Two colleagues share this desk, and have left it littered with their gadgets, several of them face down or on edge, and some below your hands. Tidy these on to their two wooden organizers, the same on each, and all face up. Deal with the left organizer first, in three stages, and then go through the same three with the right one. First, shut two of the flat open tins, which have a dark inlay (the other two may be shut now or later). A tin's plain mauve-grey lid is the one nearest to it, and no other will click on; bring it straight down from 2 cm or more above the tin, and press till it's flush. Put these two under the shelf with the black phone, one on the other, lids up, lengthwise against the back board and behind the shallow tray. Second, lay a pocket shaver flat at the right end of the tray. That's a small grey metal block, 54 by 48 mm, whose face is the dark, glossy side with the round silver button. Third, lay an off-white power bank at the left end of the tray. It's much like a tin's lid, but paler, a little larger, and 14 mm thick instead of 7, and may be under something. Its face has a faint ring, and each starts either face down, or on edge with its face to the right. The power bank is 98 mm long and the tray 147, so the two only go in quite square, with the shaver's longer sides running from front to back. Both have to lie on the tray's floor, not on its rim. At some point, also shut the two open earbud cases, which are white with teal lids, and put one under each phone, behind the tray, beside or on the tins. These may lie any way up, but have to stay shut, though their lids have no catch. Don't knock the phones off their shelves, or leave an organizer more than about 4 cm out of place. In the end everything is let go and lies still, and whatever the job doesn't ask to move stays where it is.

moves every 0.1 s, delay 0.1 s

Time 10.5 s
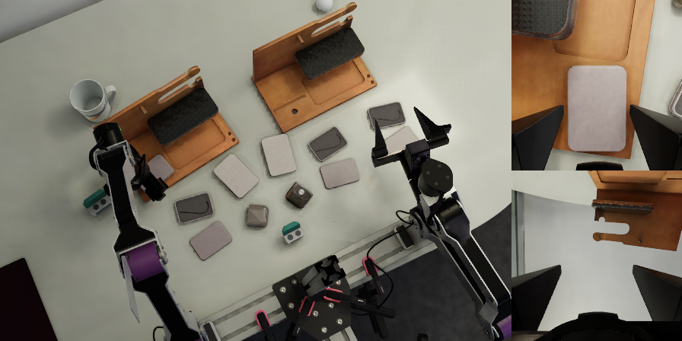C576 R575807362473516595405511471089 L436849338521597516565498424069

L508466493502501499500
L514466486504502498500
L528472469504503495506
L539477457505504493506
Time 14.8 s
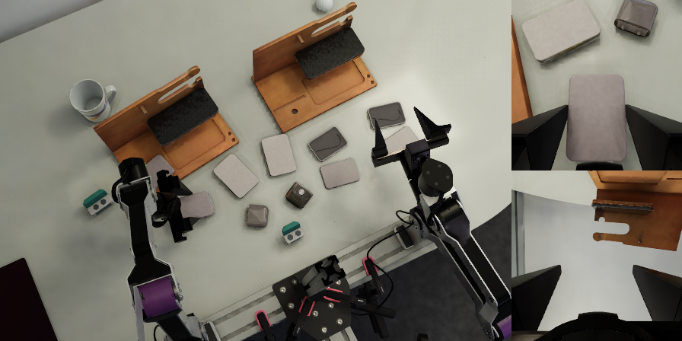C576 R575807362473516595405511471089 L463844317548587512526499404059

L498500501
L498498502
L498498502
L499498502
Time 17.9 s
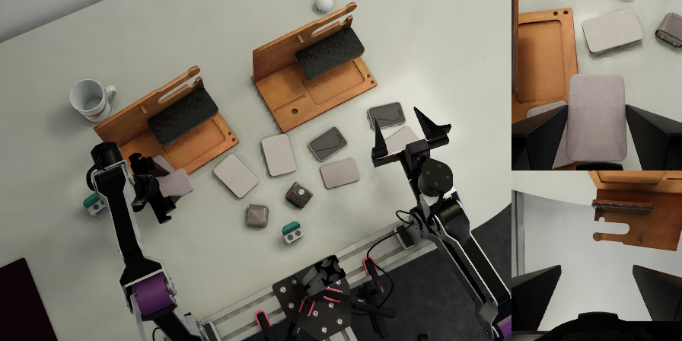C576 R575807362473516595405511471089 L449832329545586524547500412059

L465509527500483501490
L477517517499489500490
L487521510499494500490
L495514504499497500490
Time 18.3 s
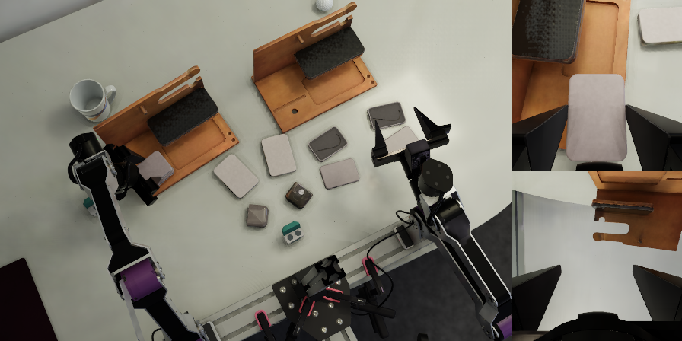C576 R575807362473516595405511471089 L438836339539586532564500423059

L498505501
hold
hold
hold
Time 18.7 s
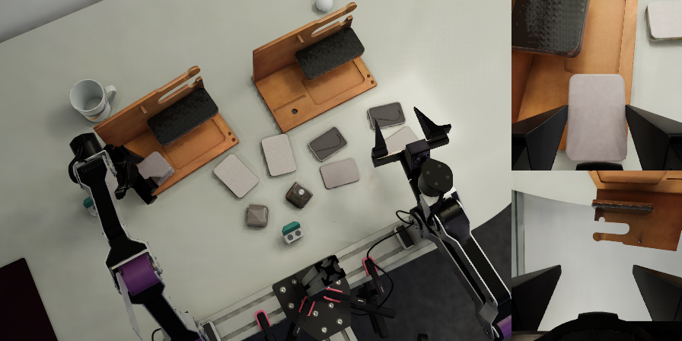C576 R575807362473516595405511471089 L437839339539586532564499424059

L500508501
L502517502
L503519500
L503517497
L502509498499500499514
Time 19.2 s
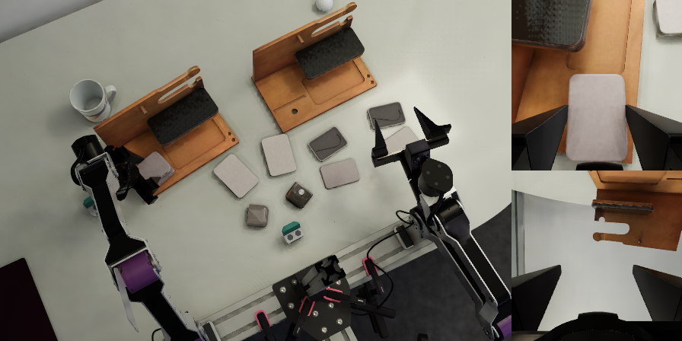C576 R575807362473516595405511471089 L436843340538586533565500424059

L501504499499500499512
L501502500500500500509
L502501500
L501487499
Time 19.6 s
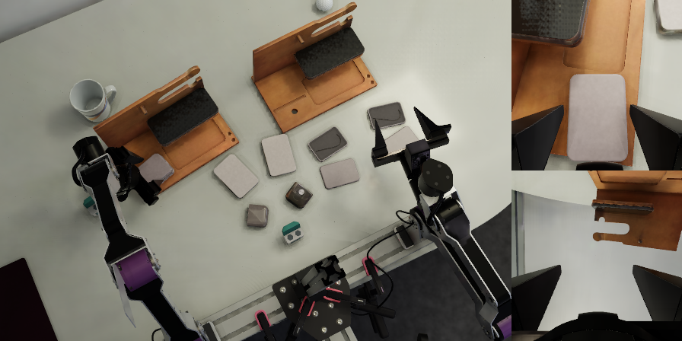C576 R575807362473516595405511471089 L437845340538586533565500424069

L501474499
L499467491501508502500
L496465482502516504500
L492468469501525506505
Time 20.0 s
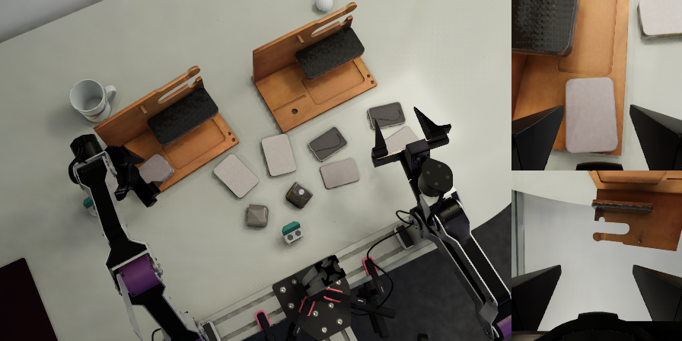C576 R575807362473516595405511471089 L438837336541587528559499419069

L488470463502530507505
L484476468502532507500
L480483474501533508500
L476490482501534508500
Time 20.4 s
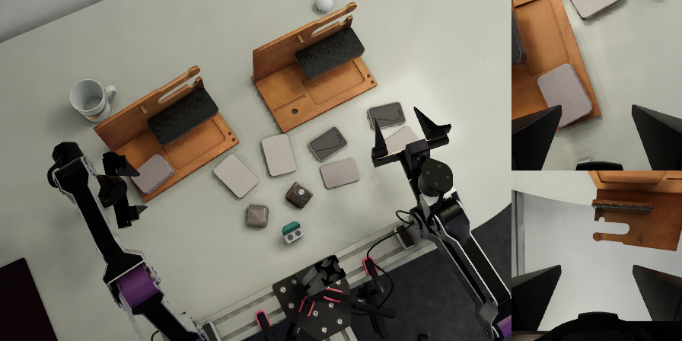C576 R575807362473516595405511471089 L433827322541591511517505402073

L475496486501533507500
L473499488501533507500
L473500489500534508500
L470505497500534508500
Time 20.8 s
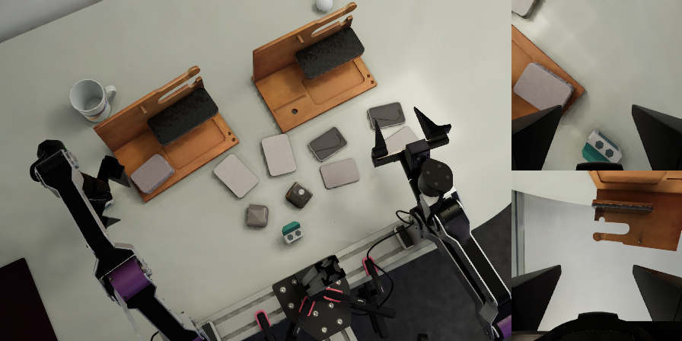C576 R575807362473516595405511471089 L423825315531595494466506406073

L467509505501534507500
L466517512501531506500
L466522515500527506500
L477527512500517504500
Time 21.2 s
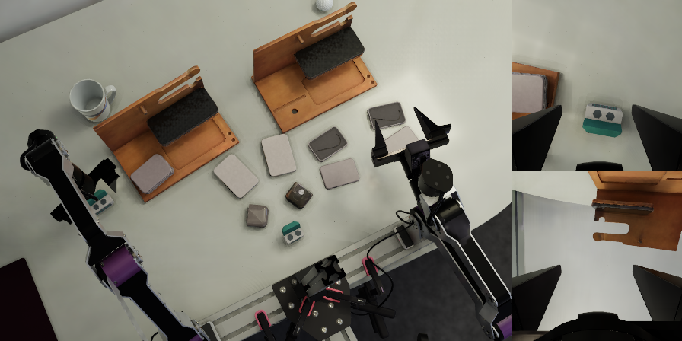C576 R575807362473516595405511471089 L410829316516597484427501432073

L488530508500509502500
L496519502500504500500
L500508499
L500502499
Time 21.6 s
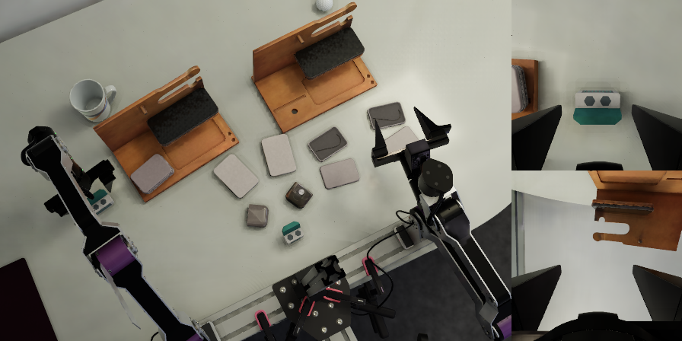C576 R575807362473516595405511471089 L405838319511598482419499441073

hold
hold
hold
hold
L500510500
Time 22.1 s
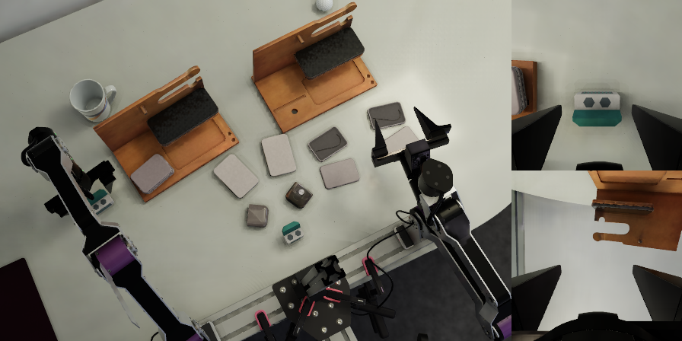C576 R575807362473516595405511471089 L405838319512598482419499442073

L500520500
L501528499
L502532498
L502528497
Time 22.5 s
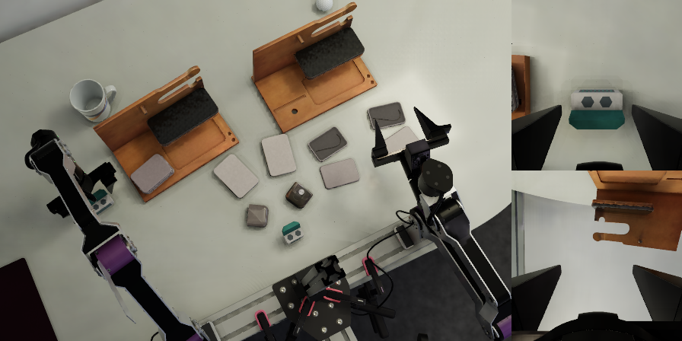C576 R575807362473516595405511471089 L404845320510598484419499442073

L502523497
L502513499499500500496
L501506499
L501502500499500500460
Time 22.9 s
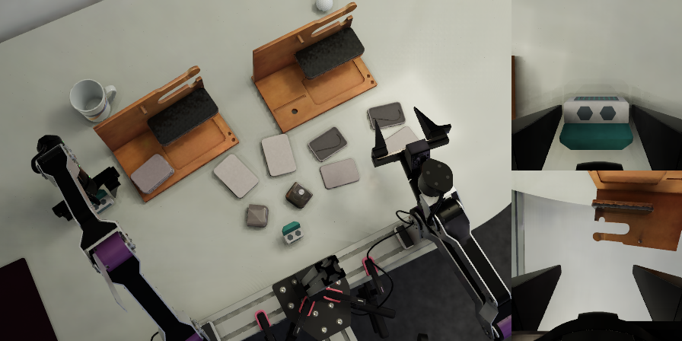C576 R575807362473516595405511471089 L405852319511598483419499442072

L501501500499500500460
L501501500499500500460
L501502499499500500460
L501488499500500500460
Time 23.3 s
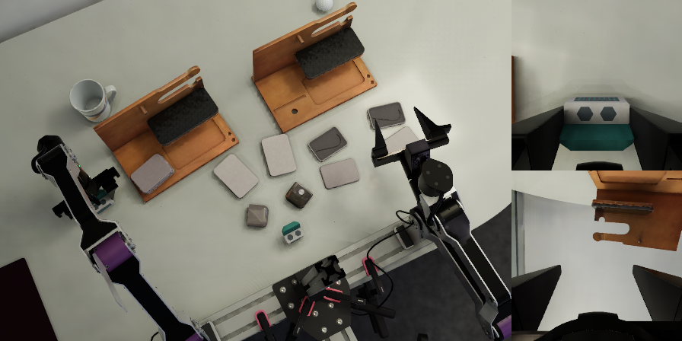C576 R575807362473516595405511471089 L405852319511598483419499442059

L500474499
L505457505510506499490
L509443513521513500490
L515440515528517499490
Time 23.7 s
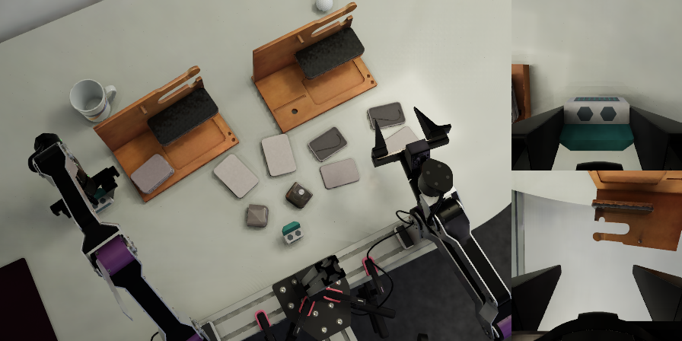C576 R575807362473516595405511471089 L407843319512599488415504447059

L518444513530518498490
L519458511530518498490
L519469511531518498490
L520481510530519497490
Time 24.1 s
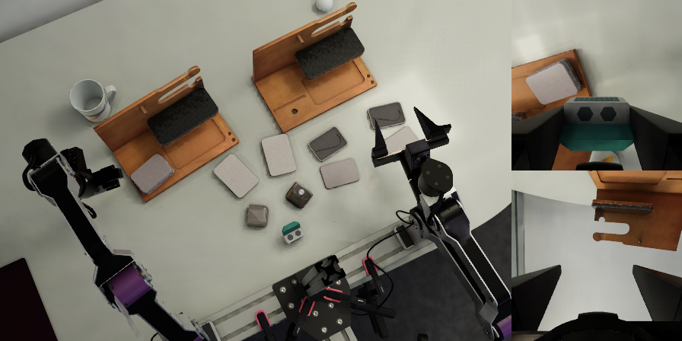C576 R575807362473516595405511471089 L414824326517595525405523478059

L520489509529519497490
L521494509529519496490
L521495508529518496490
L520498509529518496490
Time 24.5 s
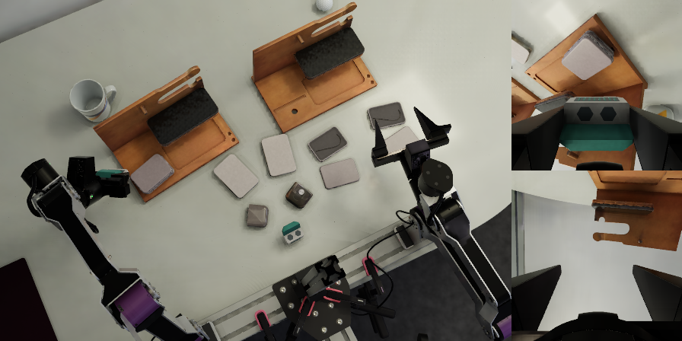C576 R575807362473516595405511471089 L422820332533576555406528518059

L520501509529519497490
L520511509529519496490
L520521509527519495490
L520531508525519495490
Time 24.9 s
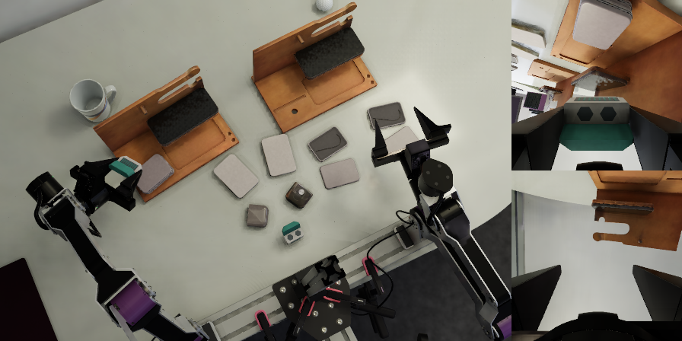C576 R575807362473516595405511471089 L430820337554547570417514554059

L519534509525518495490
L513534506516512495490
L508532505508507496490
L504516503504503498490
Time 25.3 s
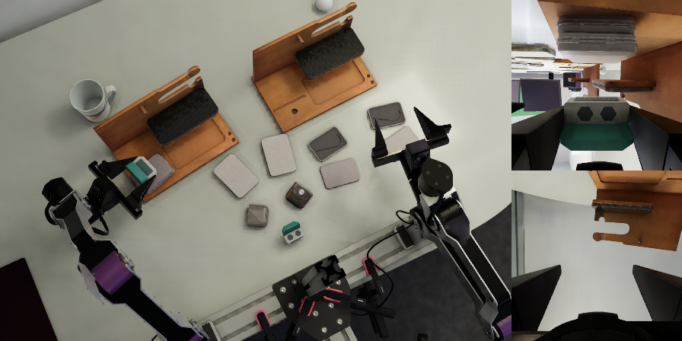C576 R575807362473516595405511471089 L435833339570524568431499572059

L502504503
L501496502
L501496502
L501496501
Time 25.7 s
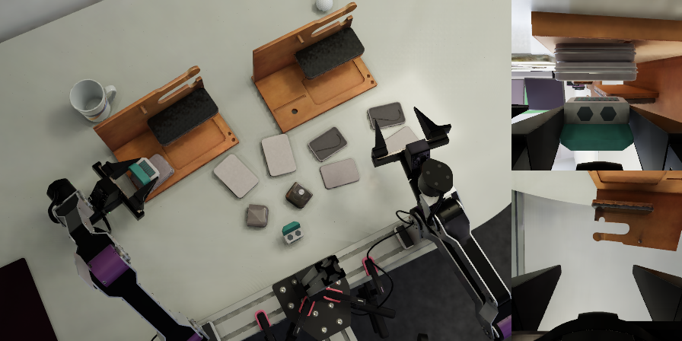C576 R575807362473516595405511471089 L436836339571522567432499573059

L501496501
L500497501
hold
hold
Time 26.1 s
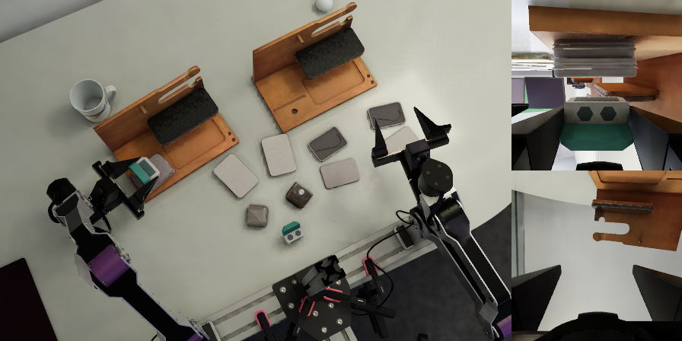C576 R575807362473516595405511471089 L436836340571521567432498573059

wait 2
L500507500
L501515500
L501517500
L501517498
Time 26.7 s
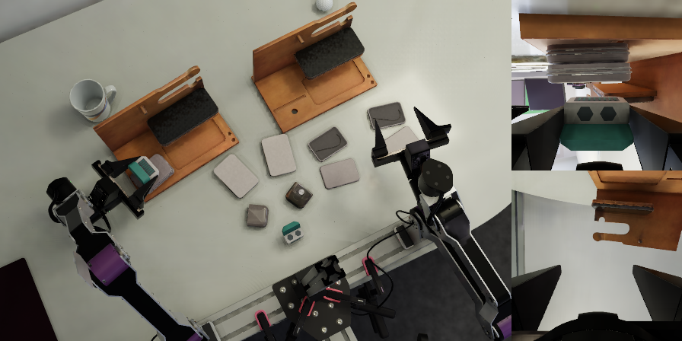C576 R575807362473516595405511471089 L436837340571521567432496573059

L501511498498500499514
L500505499498500500512
L500503499499500500510
L500502499
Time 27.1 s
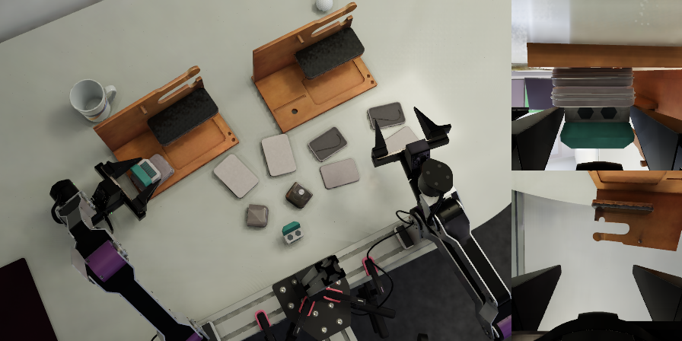C576 R575807362473516595405511471089 L436841340571521567432499573069

L500489499
L500475499
L499465501497496502500
L499463502493493503500
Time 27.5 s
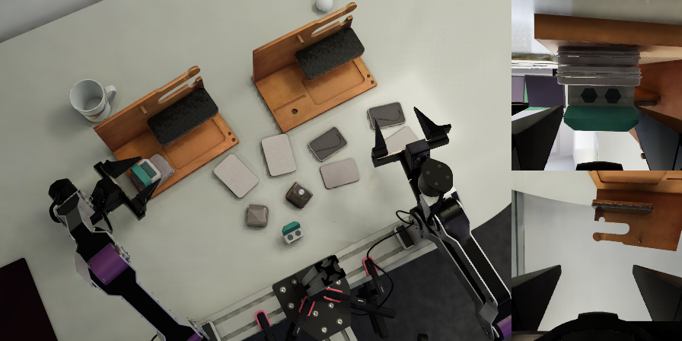C576 R575807362473516595405511471089 L436835340571522567431502572069

L501464500488488504493
L502467500483484503493
L503469500480481504491
L503471500476478504494
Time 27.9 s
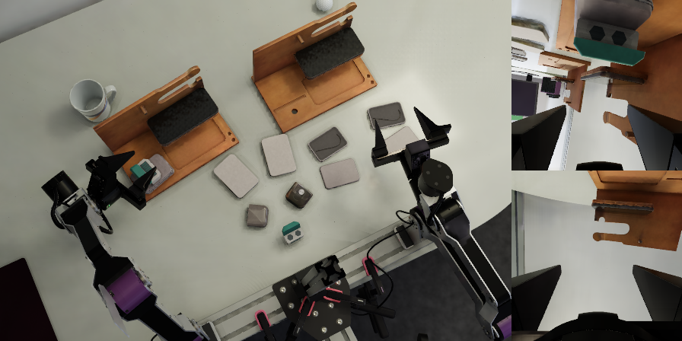C576 R575807362473516595405511471089 L435823341557539573418516555063

L504479500475478504500
L504486501476478504500
L502493502475478503500
L502496502475478503500
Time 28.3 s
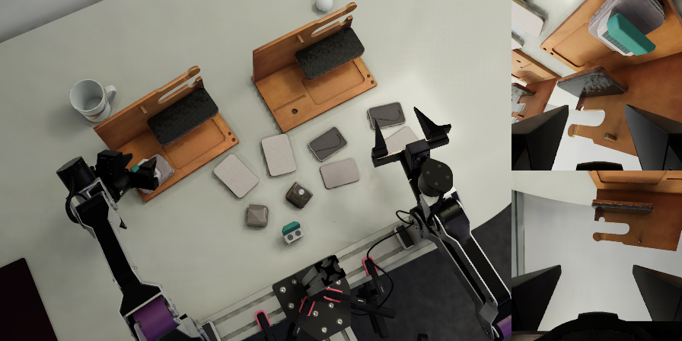C576 R575807362473516595405511471089 L436817340531568567405527517059

L502500503474478503500
L503503503474478502500
L502511503474478502500
L501518504473478502500
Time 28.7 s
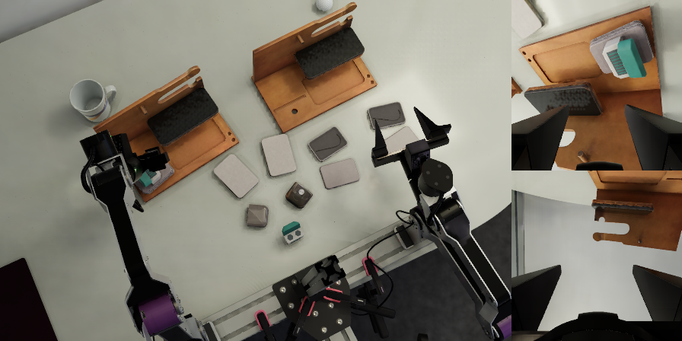C576 R575807362473516595405511471089 L437818339510589544406523474059

L501525504473478502500
L501530504473479502500
L501529503478483501500
L500526504483488501500
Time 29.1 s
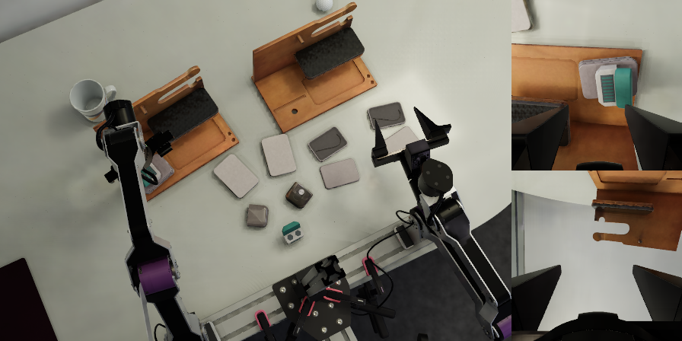C576 R575807362473516595405511471089 L438826339500599510420506441059

L499516502491494501500
L499507502497498501500
hold
hold
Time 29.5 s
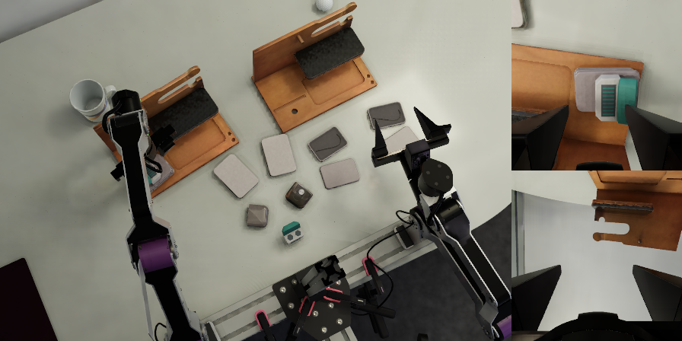C576 R575807362473516595405511471089 L438832340500600499425499434059

hold
hold
hold
hold
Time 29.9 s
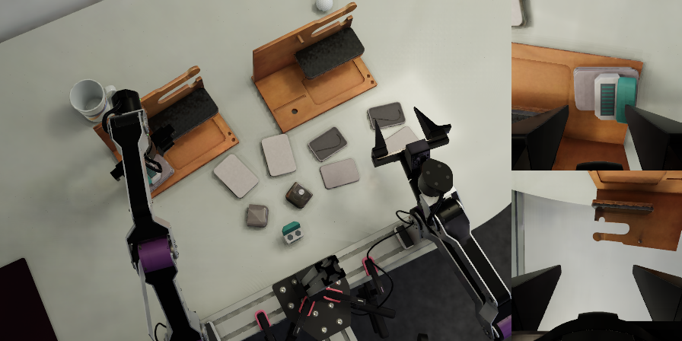C576 R575807362473516595405511471089 L438832340499600499425499434059

hold
L497507498
L495515497
L494515495
L494512493
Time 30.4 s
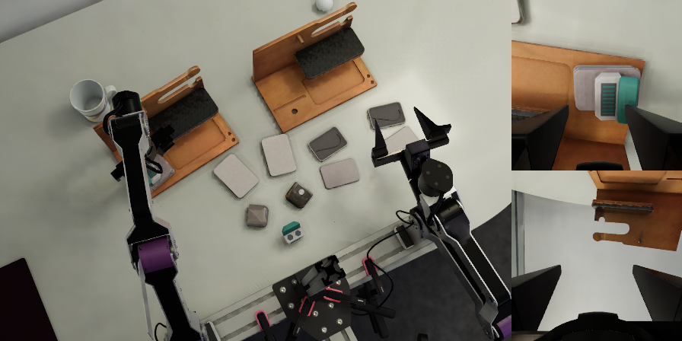C576 R575807362473516595405511471089 L437834340499600500425499434059

L493510494
L494511494
L497512496
L499512497
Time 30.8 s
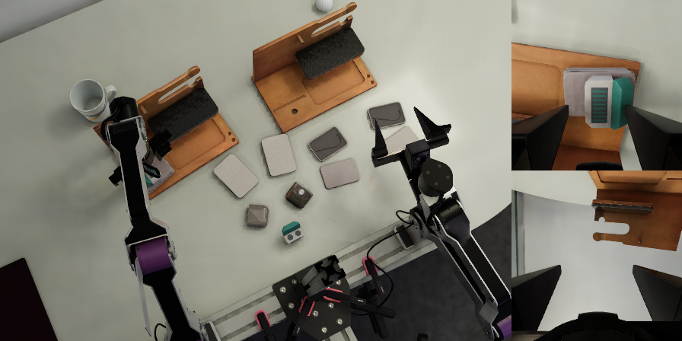C576 R575807362473516595405511471089 L435837338498600499425498434059

L500512499
L500513499
L500510499499500499495
L500506498499500499495
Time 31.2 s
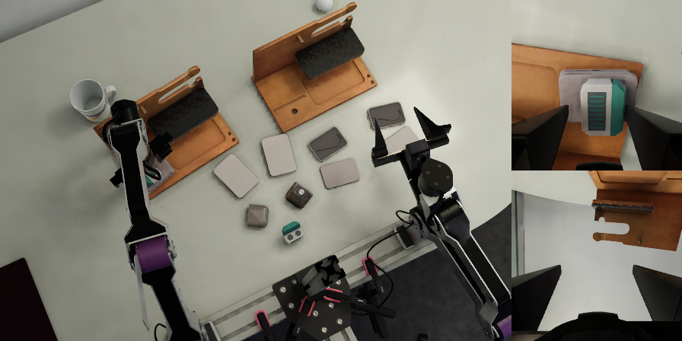C576 R575807362473516595405511471089 L435841338498600499425498433058

L500503499500500500460
L500502499500500500460
L500502499500500500460
L500502499500500500460
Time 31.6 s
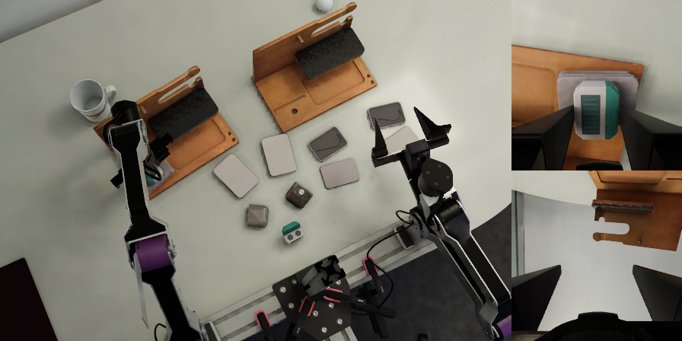C576 R575807362473516595405511471089 L435842338498600499425498434043

L500501499500500500460
hold
hold
L500501500500500500514
